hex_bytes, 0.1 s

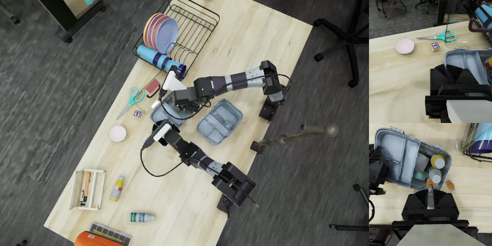R 18 1121 300, -16 98 8, 38 -1 93, 15. L -139 1151 212, -63 51 58, 68 0 73, 4. Camera 1244, -1 98 19, 100 1 0

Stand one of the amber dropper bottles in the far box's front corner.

7F08018427F37F7800FFF800800800800800800FFF
